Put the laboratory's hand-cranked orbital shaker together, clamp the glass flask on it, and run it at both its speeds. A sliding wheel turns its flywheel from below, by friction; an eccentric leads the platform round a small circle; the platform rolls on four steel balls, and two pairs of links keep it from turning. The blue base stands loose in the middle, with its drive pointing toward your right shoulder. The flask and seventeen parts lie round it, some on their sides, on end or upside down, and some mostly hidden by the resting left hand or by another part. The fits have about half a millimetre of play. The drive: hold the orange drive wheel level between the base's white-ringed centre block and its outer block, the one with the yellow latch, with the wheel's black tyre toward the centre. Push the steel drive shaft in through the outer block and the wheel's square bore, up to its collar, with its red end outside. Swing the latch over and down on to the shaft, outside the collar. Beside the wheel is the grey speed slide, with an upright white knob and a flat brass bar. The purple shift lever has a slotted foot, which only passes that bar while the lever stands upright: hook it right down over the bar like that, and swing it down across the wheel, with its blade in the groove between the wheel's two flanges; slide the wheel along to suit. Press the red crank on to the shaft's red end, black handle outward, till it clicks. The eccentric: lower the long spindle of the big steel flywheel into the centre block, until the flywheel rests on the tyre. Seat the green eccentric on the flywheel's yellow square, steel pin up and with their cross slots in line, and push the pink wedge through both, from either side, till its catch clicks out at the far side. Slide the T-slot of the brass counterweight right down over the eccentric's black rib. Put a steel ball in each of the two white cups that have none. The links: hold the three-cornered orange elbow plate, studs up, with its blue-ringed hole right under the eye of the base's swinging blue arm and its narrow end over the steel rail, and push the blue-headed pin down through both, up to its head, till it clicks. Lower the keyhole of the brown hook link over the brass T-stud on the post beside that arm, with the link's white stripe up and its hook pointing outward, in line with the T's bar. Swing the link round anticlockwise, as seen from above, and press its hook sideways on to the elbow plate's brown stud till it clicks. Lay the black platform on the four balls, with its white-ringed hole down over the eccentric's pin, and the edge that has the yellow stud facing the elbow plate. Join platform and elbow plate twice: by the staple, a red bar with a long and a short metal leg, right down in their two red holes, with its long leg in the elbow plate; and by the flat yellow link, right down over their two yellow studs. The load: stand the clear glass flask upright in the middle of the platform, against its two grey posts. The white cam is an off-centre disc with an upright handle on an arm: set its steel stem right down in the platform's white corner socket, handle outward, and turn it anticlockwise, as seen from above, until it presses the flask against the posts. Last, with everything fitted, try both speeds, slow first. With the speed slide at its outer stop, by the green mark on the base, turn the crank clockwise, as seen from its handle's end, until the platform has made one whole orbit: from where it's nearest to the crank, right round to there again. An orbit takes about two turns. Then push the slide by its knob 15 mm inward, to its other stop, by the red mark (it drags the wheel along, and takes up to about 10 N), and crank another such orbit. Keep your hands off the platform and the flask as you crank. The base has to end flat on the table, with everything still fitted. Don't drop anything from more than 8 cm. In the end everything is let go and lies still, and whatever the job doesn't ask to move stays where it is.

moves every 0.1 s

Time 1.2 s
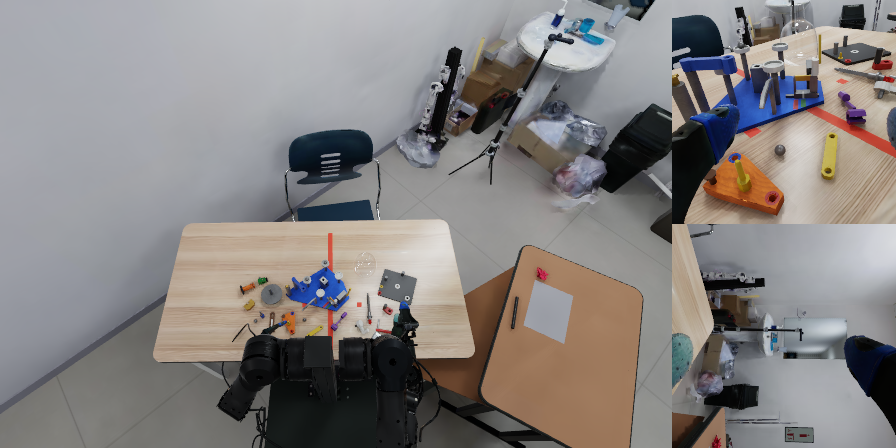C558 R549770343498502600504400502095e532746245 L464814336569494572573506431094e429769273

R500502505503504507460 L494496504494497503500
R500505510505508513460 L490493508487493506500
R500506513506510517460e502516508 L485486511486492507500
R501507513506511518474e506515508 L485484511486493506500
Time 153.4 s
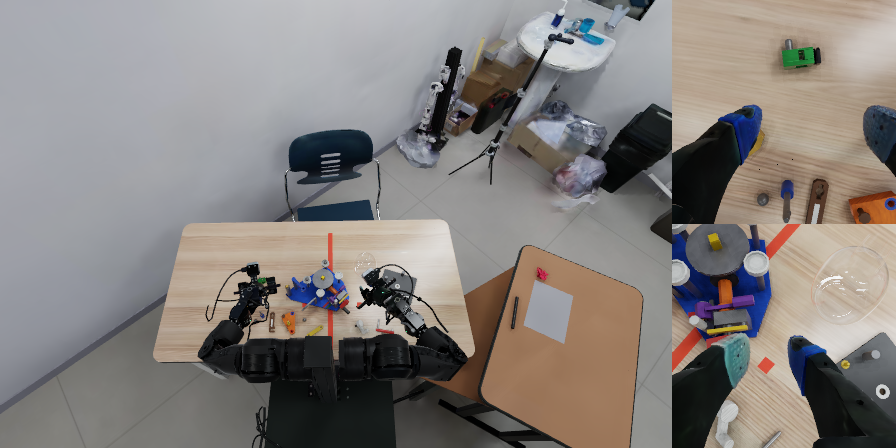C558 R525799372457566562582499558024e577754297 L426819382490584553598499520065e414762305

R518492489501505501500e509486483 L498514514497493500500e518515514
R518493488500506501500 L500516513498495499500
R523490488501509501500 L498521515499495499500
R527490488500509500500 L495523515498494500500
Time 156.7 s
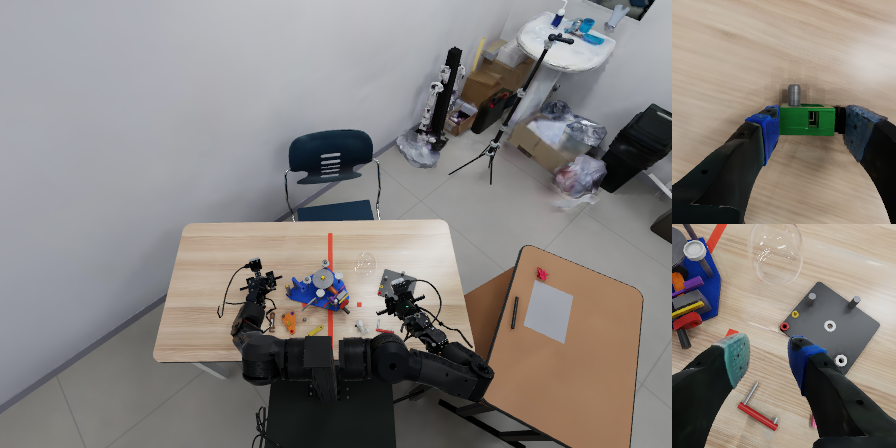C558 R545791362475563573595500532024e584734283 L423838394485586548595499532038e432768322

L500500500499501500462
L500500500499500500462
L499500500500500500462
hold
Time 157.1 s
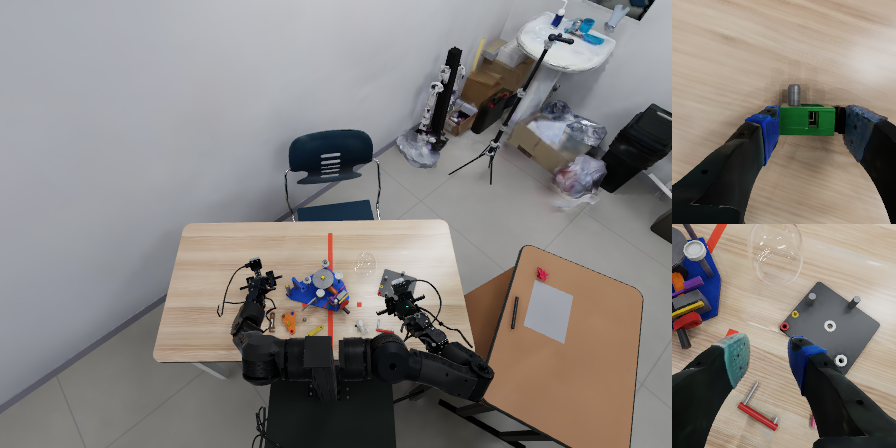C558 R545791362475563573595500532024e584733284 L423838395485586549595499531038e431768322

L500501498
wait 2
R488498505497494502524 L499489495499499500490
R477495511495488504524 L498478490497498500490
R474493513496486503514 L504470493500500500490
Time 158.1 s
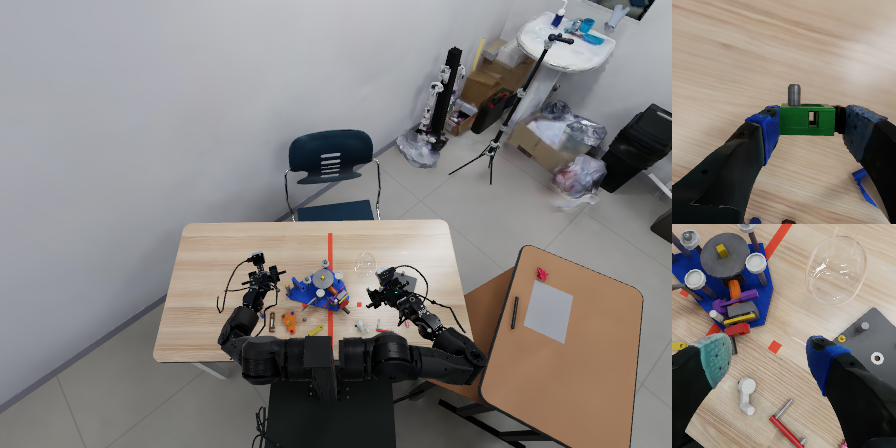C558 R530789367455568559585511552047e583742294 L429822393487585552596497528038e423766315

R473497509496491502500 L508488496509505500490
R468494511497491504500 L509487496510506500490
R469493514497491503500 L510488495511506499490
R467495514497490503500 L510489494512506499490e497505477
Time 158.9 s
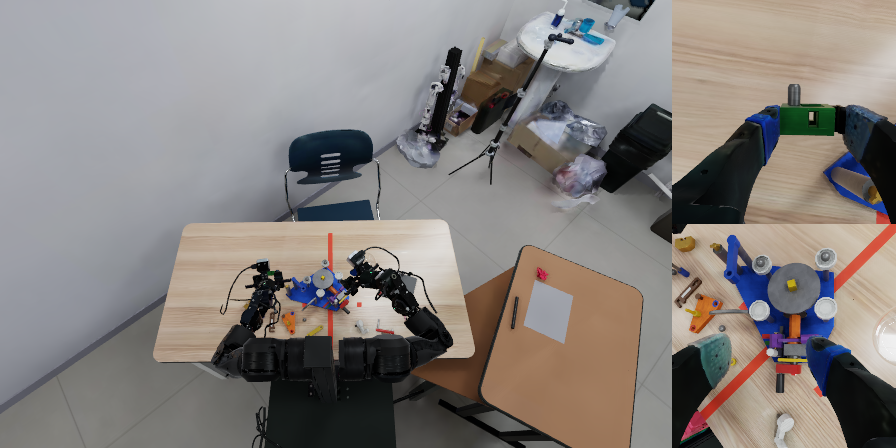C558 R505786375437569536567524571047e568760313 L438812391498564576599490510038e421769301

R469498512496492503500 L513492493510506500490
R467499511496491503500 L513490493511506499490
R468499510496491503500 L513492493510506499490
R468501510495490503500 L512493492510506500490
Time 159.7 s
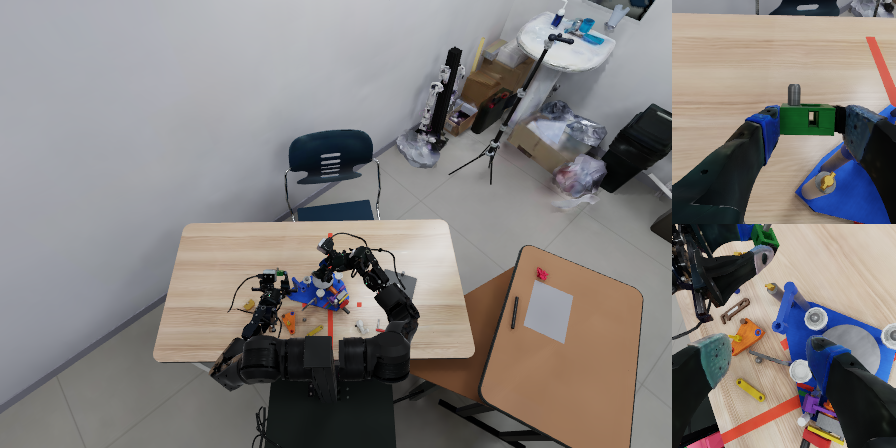C558 R478788381425565510543537582047e548762332 L448803388513536592599490490038e420769293

R475514505497494501500e473500511 L514495493510506499490
R488508503498498500500 L516497492510507499490
R500503503 L518495492514508499490
R502501502 L520495492516509498490
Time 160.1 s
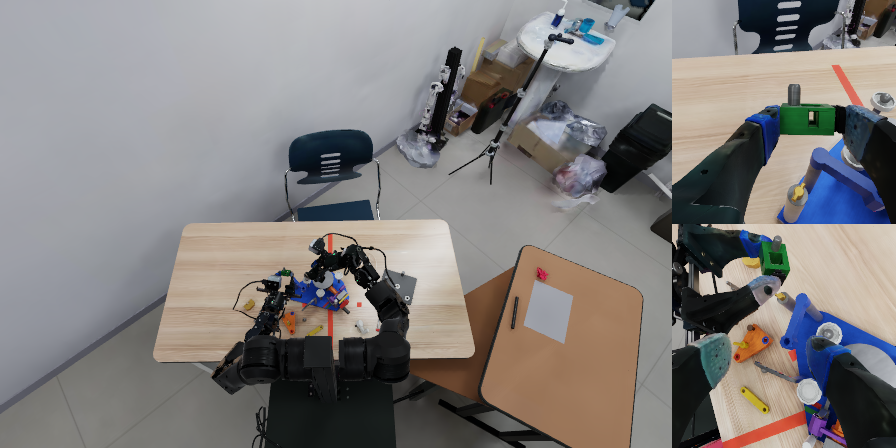C558 R473790381424565504539540583047e542762334 L455799385524517596597492477038e422770291

R502501502 L520497492515509498490
R502501502 L519497492515509498490
R502501502 L518496493516509498490
R502501502 L510497498510505499490
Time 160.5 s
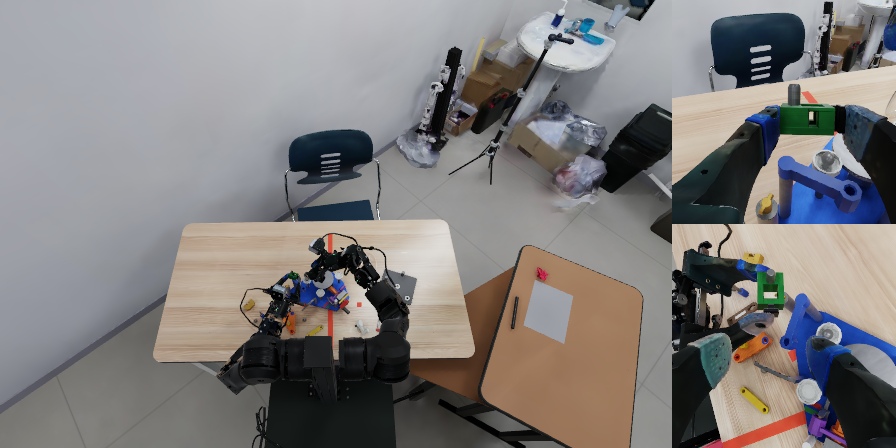C558 R473790381424565505539540583047e542762334 L461799382536498593593497464038e425772292

R502501502 L509498500505502500490
L511497499504502499490
L512497497504502499490
L509498498503501499490
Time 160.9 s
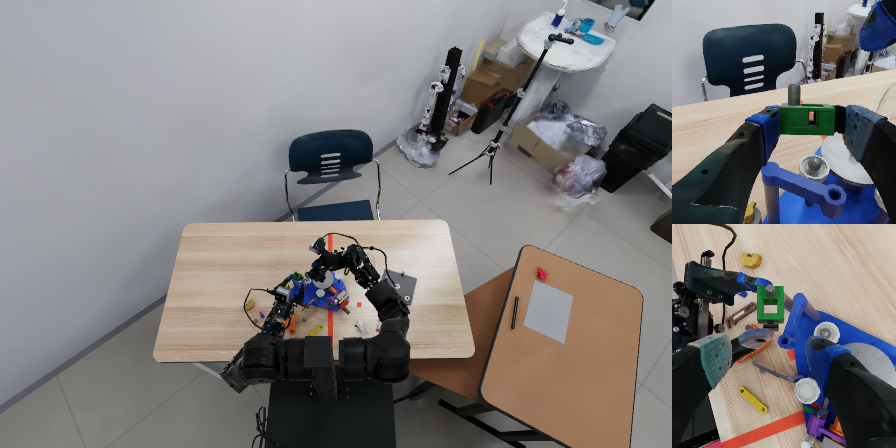C558 R473790382424565505539540583047e542762334 L465798381539493592592498461038e427773293

L508498498503501499490
L508498498503501500490
L508498499503501500490
L507498499503501499490
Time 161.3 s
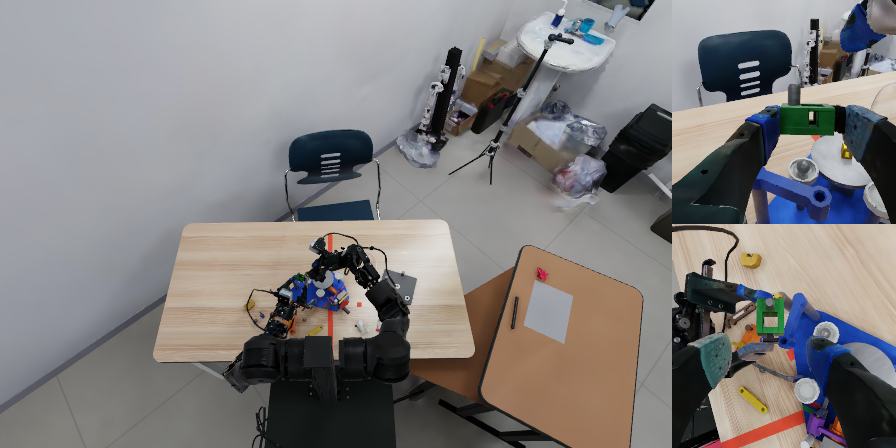C558 R473791382424565505539540583047e542762334 L468798380540490591592499460038e428774293

L504498500
L502498501
L501498501
L500498501
L500498501
L500498501
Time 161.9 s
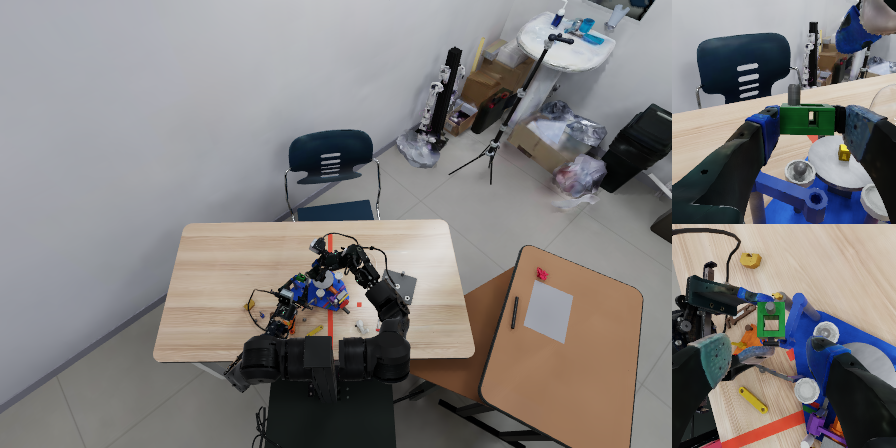C558 R473791382424565505539540583047e542762334 L469798380540489591591499459038e429774293

hold
hold
hold
hold
R492505500500499500489
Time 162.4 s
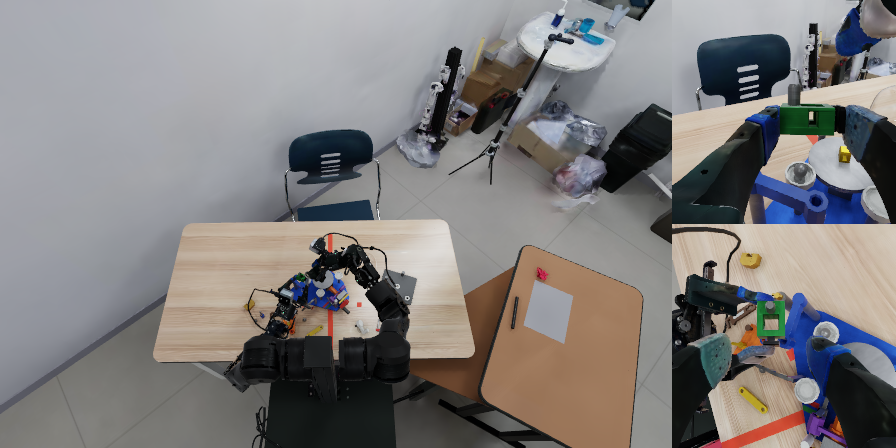C558 R474791382424565506540539583045e541762334 L469798380540488591591499459038e429774293

R486509501500499500489
R483510498499498500493
R485507498
R491504499
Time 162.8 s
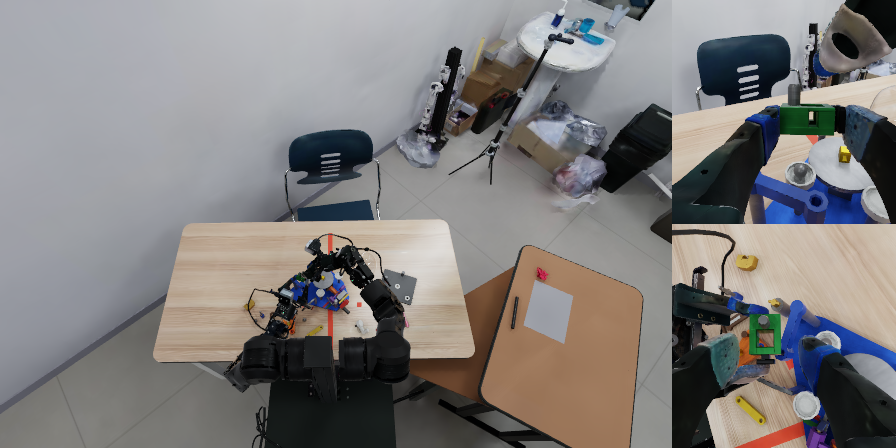C558 R469794383425566505540540583037e538761335 L469798380540488591591499459038e429774293

R492503499
R492504499e499496504
R491505498e499495504
R493504498
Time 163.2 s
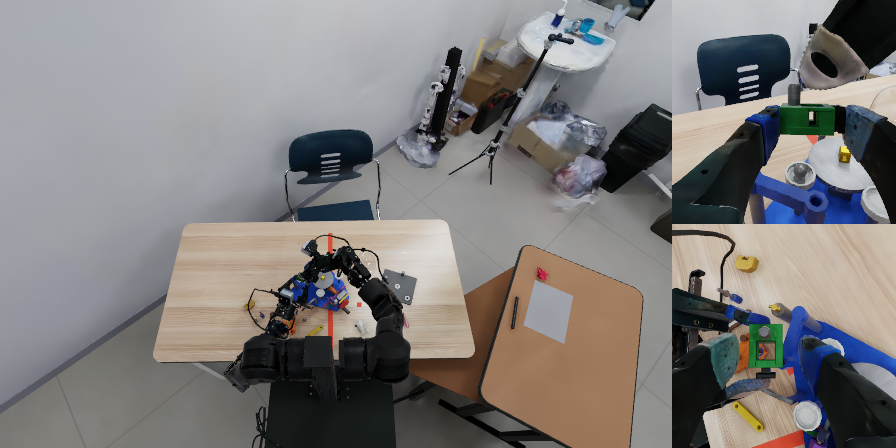C558 R467796383425566505539539583037e537760336 L469798380540488591591499459038e429774293

R495503499
R493502498
R493502498
R495501498500499500464
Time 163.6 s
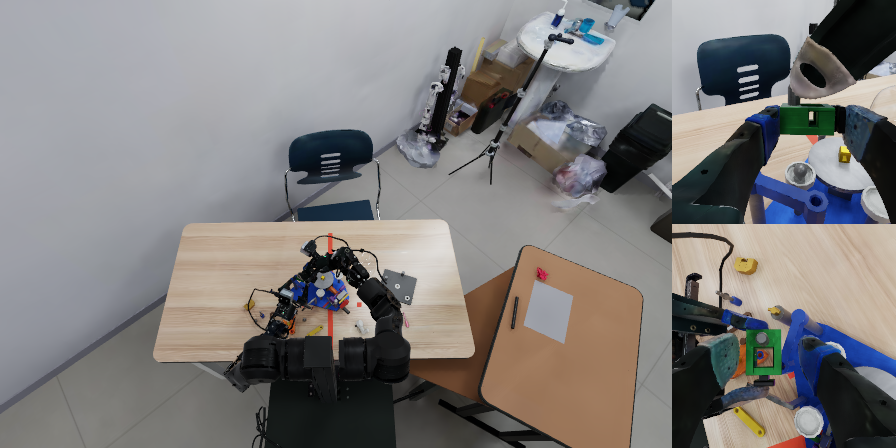C558 R466797383425566505540540583030e536760336 L469798380540488591591499459038e429774293

R497500498500499500464
R497499498500499501477
R498500500500500500493
R498500500500500500494
R500501501500501500494
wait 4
L500500500500500500514
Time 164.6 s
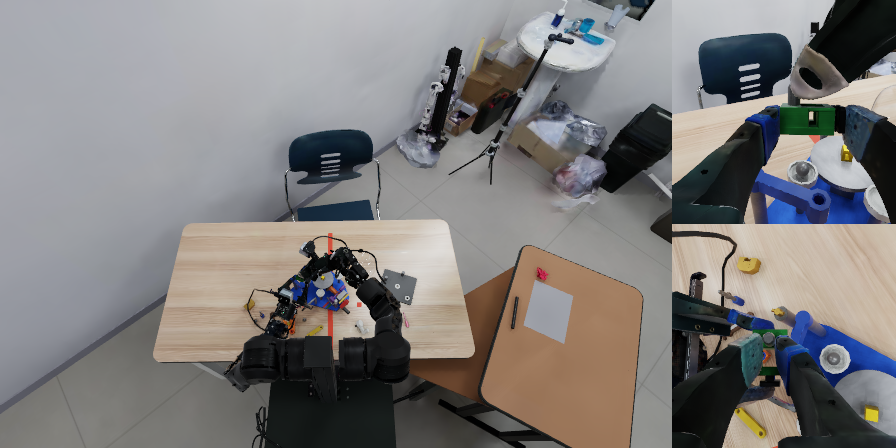C558 R465798382424565504538540583007e535760336 L468798380540489591592499460038e429774293

L499500500500500499513
L495502493499500499511
R498498497 L490504488
R499499497 L489506485498499501500
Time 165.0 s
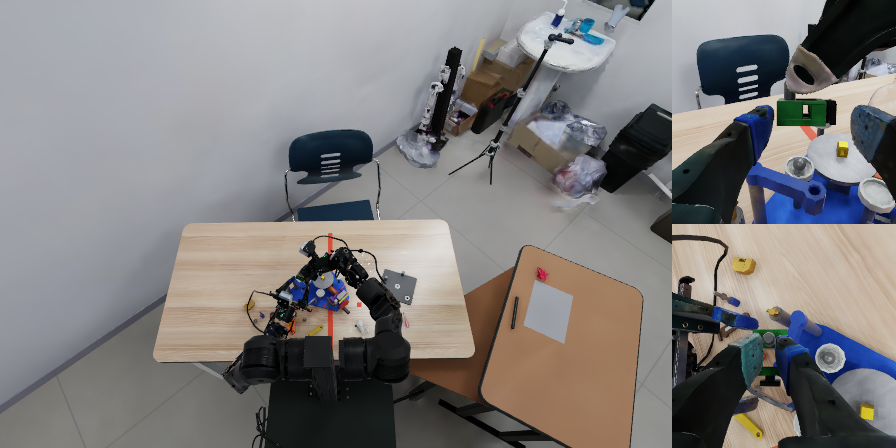C558 R465798383425566505540539583007e535760336 L468799377541488591591499459050e428774292

R500500498 L492505490
R499499498 L495502492
R499499499 L495501492
L494502491
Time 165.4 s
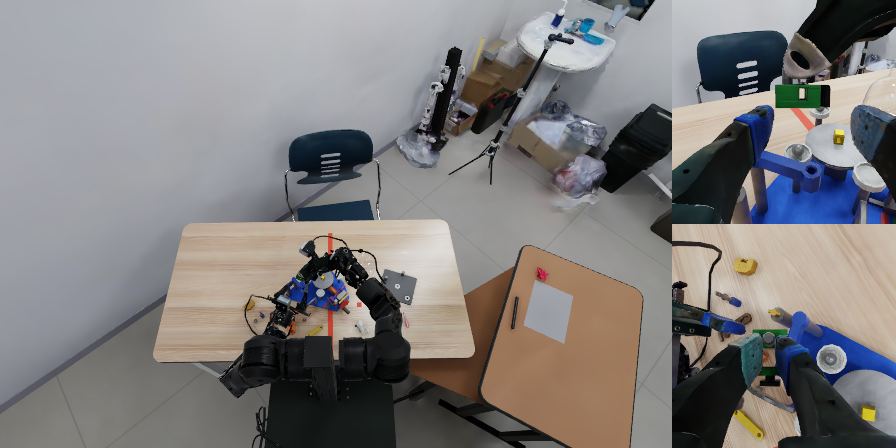C558 R465798383425566505540539583007e535760336 L466799374541489591591499459050e426773289

L494502492500499500500
L494501492
L495501492
L495501493500500500500
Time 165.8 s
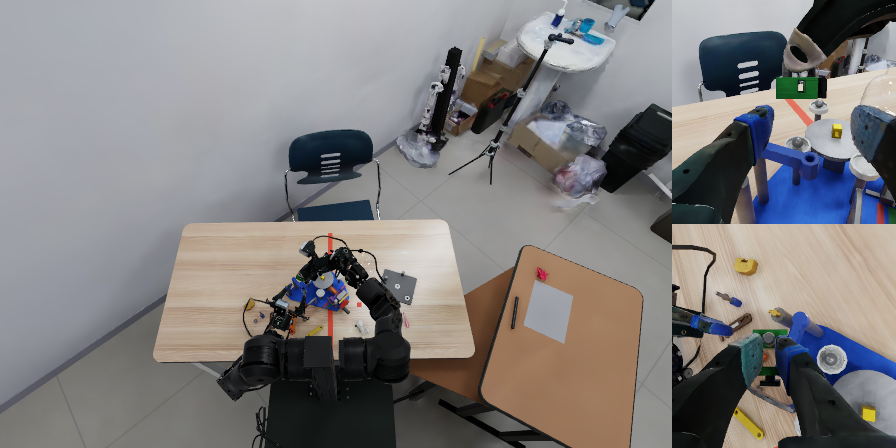C558 R465798383425566505539539583007e535760336 L465799371541489591591500459050e425772287

L496501496
L497502498
L498502499
L498501500
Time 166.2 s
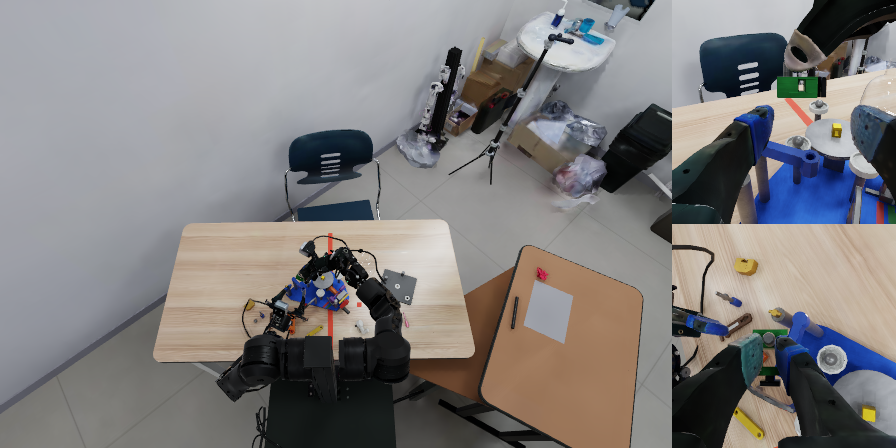C558 R465798383425566505539539583007e535760336 L465799371541488590591500459050e425771287

L498501500
L498502500
L498501500
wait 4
R510506502505502497494 L494500498492499503500
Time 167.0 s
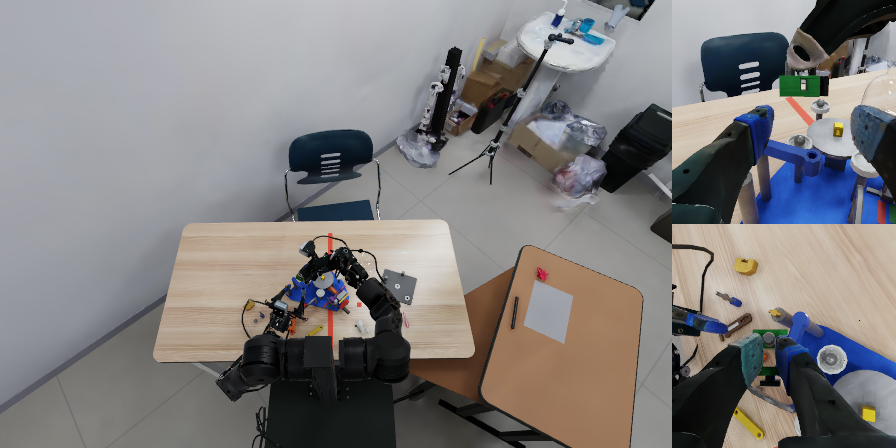C558 R465798383425566506539538584007e536760336 L464799371540491591591499459050e424770286

R520512505510505493494 L488499497485499506500
R530513511514507491494 L481493494483499508500
R531509514516505492493 L477492492483499509500
R529510517517505493493 L475490491483500508500
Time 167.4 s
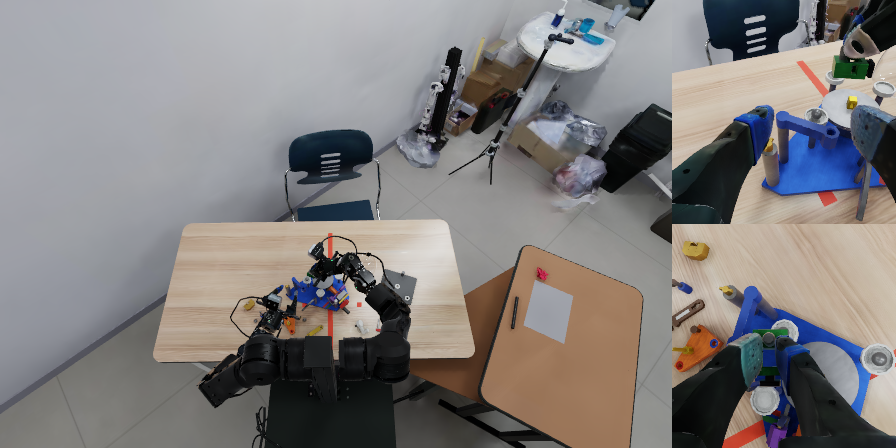C558 R476801388433570525549517585008e543762333 L457797369538516591592498462050e414761283

R527516516517505493493 L474490490483500508500
R517524509511504494493 L474490491484500509500
R509527503506502496493 L478492491486501508500
R504523501503501498493 L483494493489501506500
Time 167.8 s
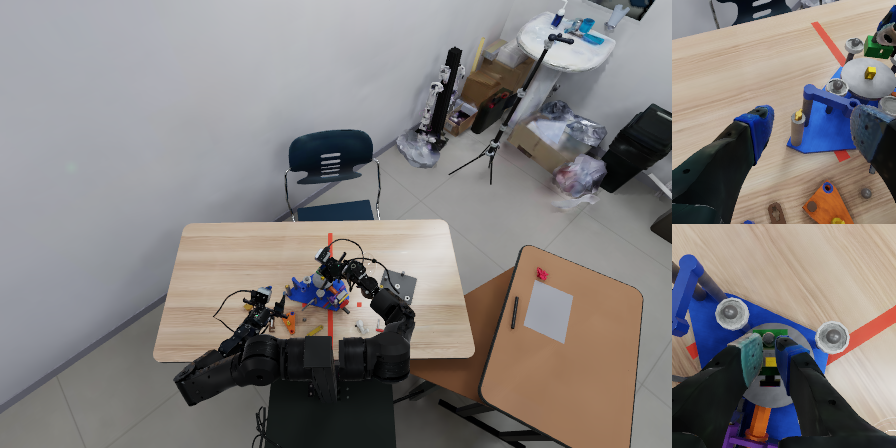C558 R483810392439570538554501584008e546764330 L448793366535537586593498463050e405746284

R501513500 L485496494489500506500
R500503500 L487497494489500506500
L489496495491501505500
L491498496492501504500
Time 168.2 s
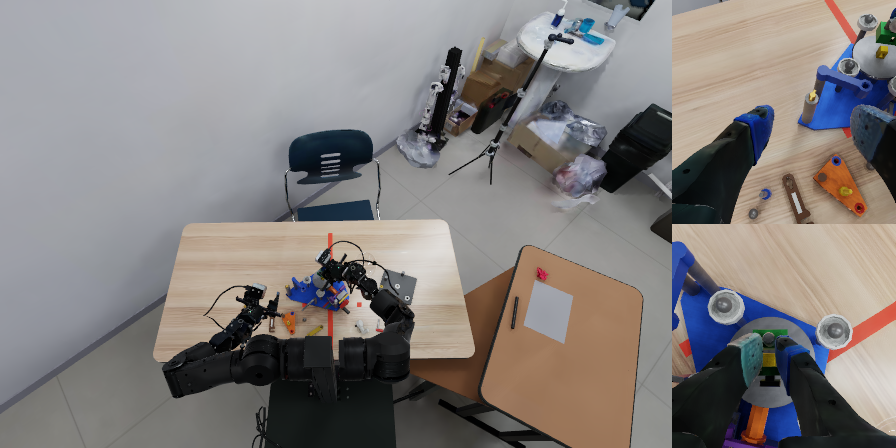C558 R483812392440570538554501584008e546764329 L443791365532550581593498464050e401735287

L494500497495500504500
L495500497495500504500
L495499496493500503500
L493498497491500504500
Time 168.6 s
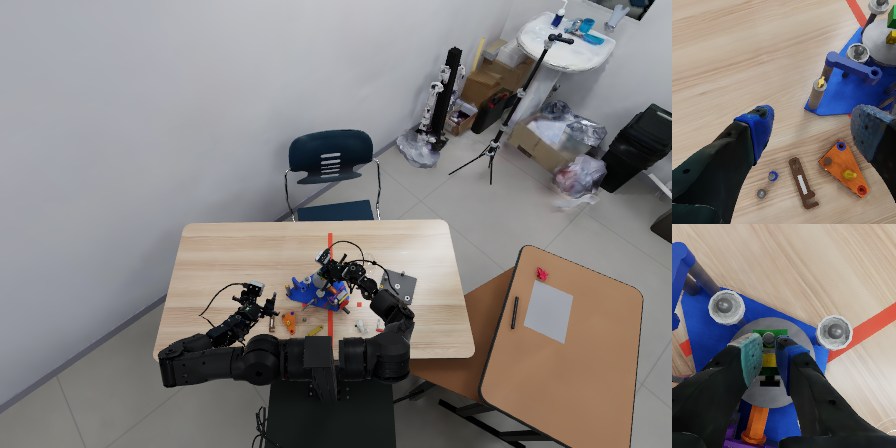C558 R483812392440570538554500584008e546764329 L440791364529558576594498466050e399727292

L494499496491501505500
L495499497493502505500e502480513
L497499499497501503500e501495500
L500495505
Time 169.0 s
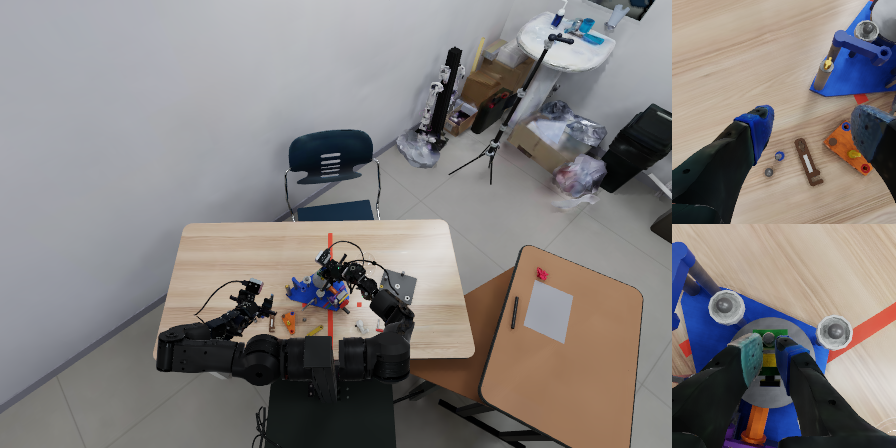C558 R483812392440570538554500584008e546764329 L438791363526565571594500465050e400718299

L501497503
L501498501
hold
hold
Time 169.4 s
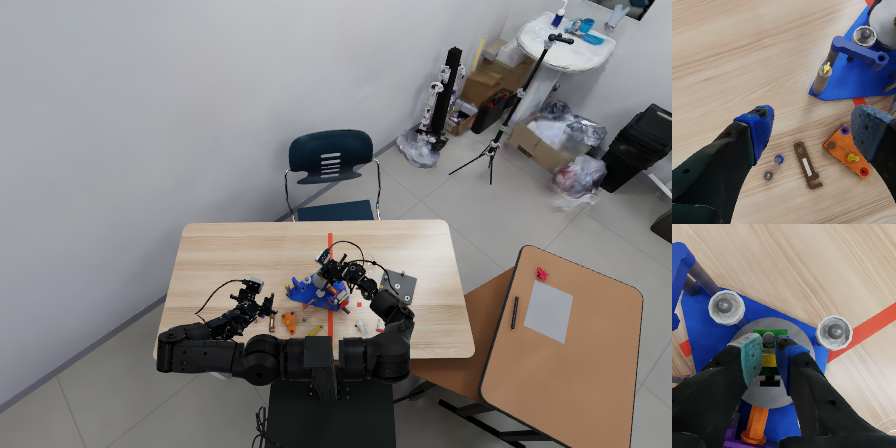C558 R483812392440570538554500584008e546764329 L438791363527565571594500465050e400719298

hold
hold
R500502498500501500493
R500503497
R500506497
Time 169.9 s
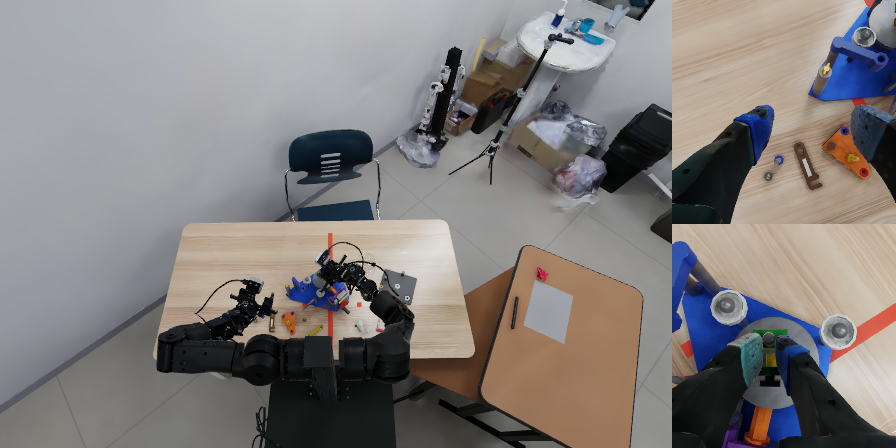C558 R483812391440570539555500584007e546765329 L438791363527565572594500465050e400719298

R500507499
R501509499
R501509499
R501506499
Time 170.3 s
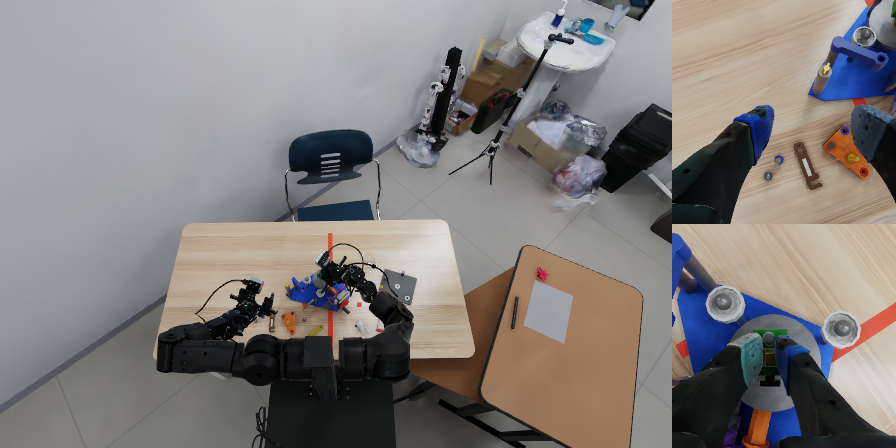C558 R483815391440570540555500583007e546765329 L438791363527565571594500465050e400719298

R501503500
hold
hold
hold
hold
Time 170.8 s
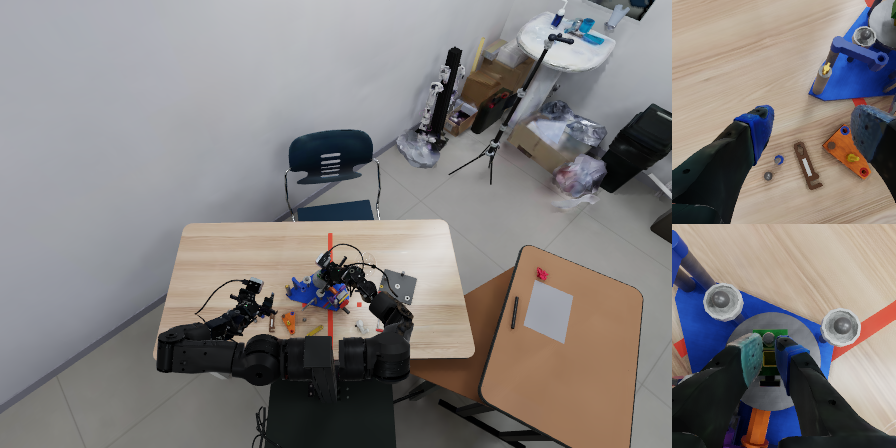C558 R483815391440570539555500583007e545765329 L438791363527565571594500465050e400719298

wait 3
R500501500499501500493
hold
R500501500
R501501500
R500502500
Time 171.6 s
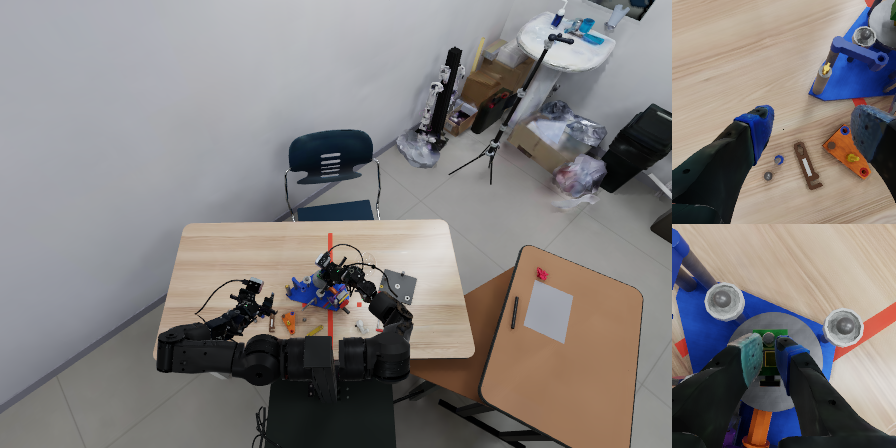C558 R483816391440570539555501583007e545765329 L438791363527565571594500465050e400719298

hold
R500503500
R500504500
R500507500
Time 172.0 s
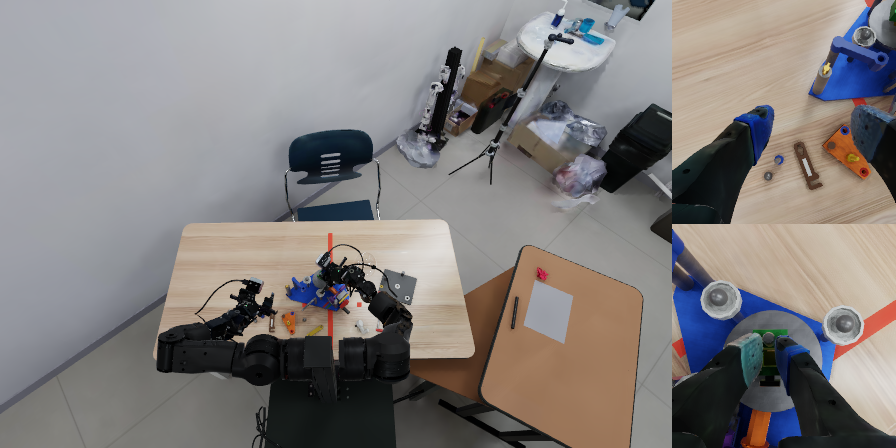C558 R483817391441570539556501583007e545766329 L438791363527565571594500465050e400719298

R500508500
R500507499
R500506500
R500507500
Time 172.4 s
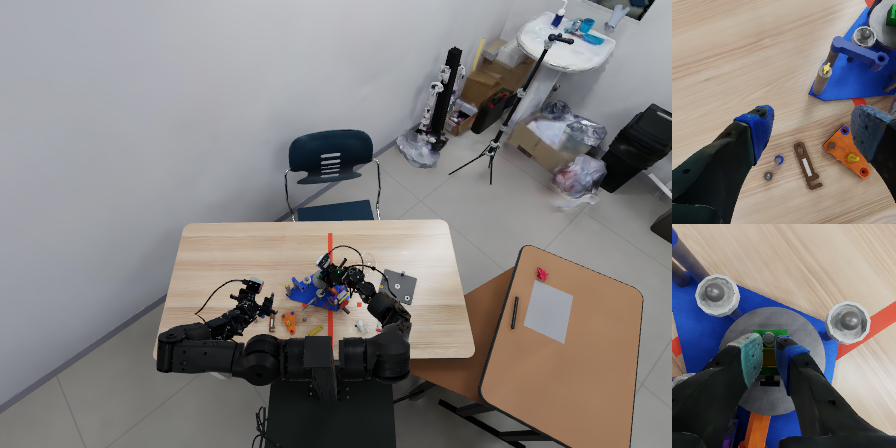C558 R483819391441570539556501583007e544766329 L438791363527565571594500465050e400719298

R500506500
R500503500
R500502499
R500500500
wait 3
R500495505501500500514
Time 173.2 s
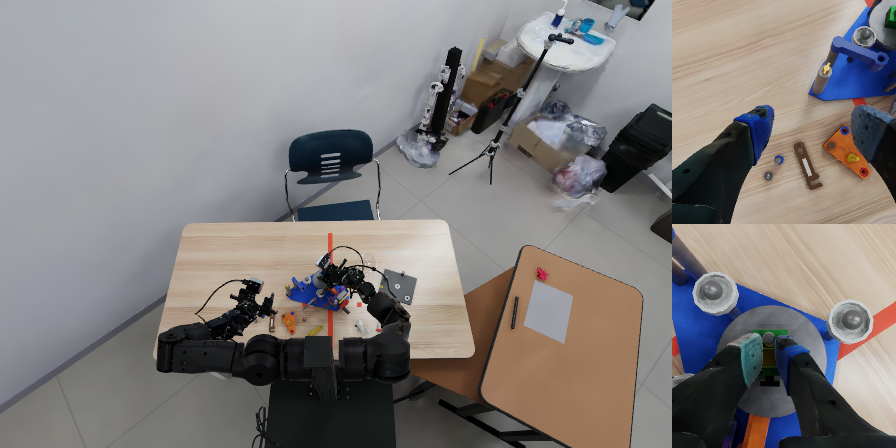C558 R483820391440570539555501583008e543766329 L438791363527565571594500465050e400719298

R500490510502500500500
R497495503
R496503495499500500491
R497506492498500499490
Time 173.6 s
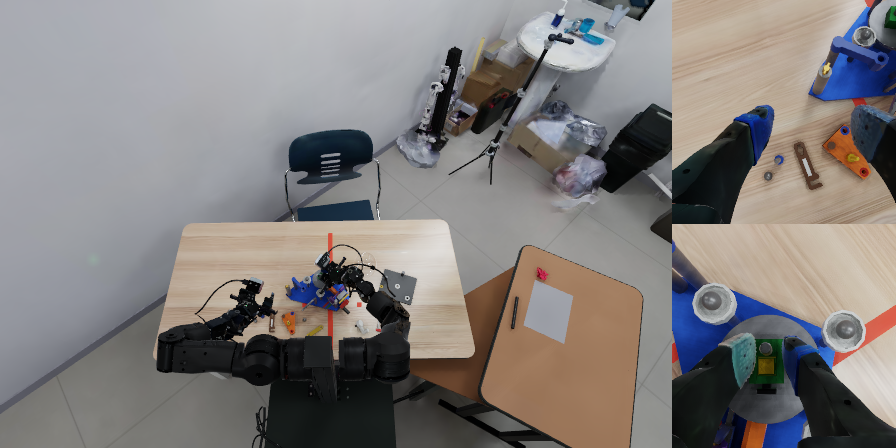C558 R482819392440570540556500583014e543766329 L438791363527565571594500465050e400719298

R502504495499501499493
R506502498
R505502497
R504502497
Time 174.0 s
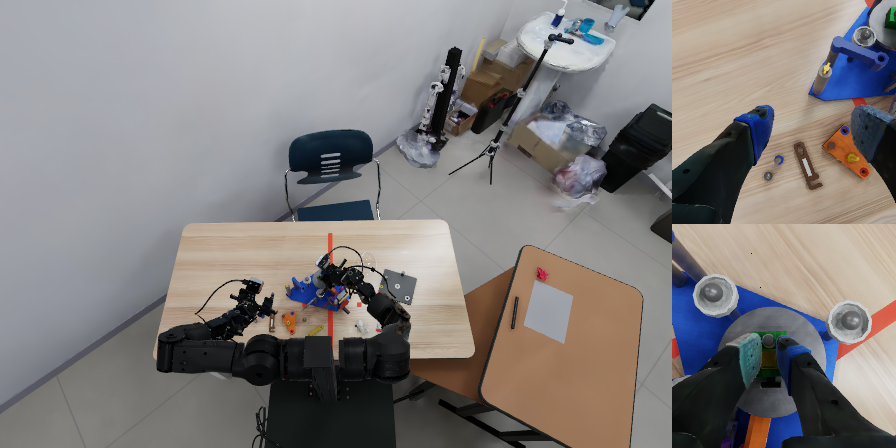C558 R483820391441570540556500583009e544766328 L438791363527565571594500465050e400719298

R501500497
R502499497499501500500
R502499497
R502500496
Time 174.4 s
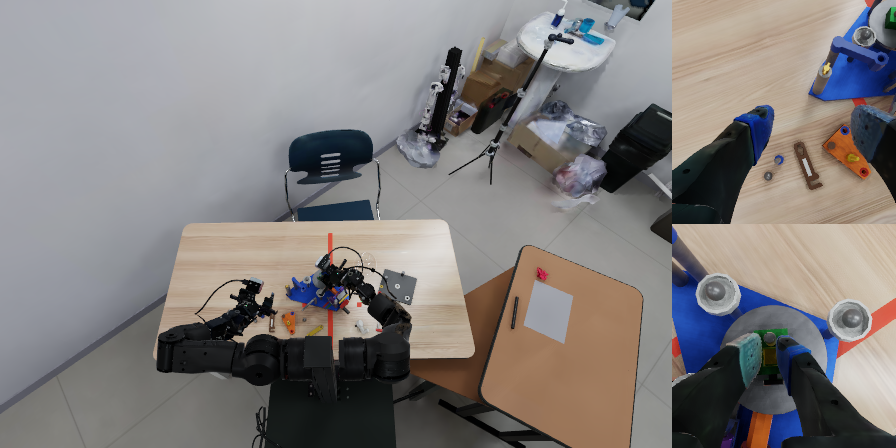C558 R483819391442570541557499582009e544766328 L438791363527565571594500465050e400719298

R503501495
R503502494
R503502494
R503502495
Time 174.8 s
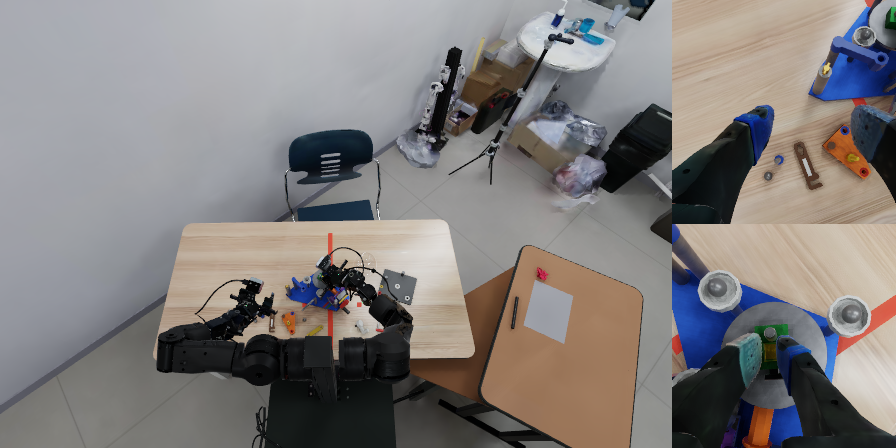C558 R484819390442570541557499582009e545767327 L438791363527565571594500465050e400719298

R500503495499499501500
R498503494
R498503495
R499503495
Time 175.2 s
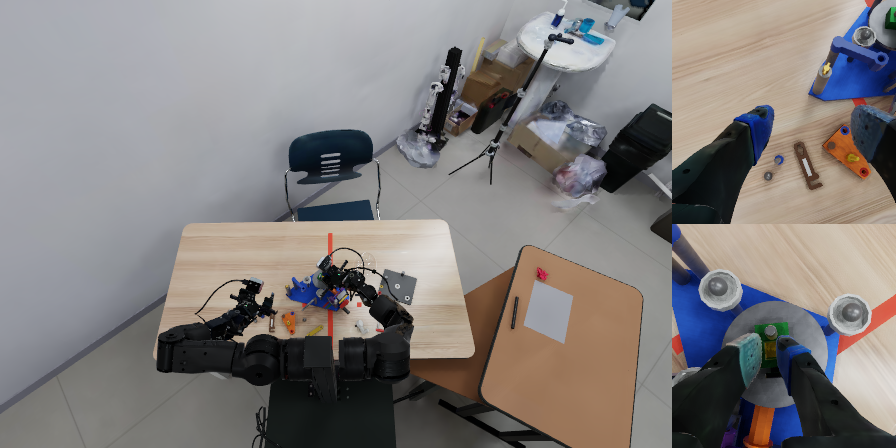C558 R484819390441570541557500582009e546767327 L438791363527565571594500465050e400719298

R500503496
R500503496
R500503496
R500503496
R500503496
R500502496
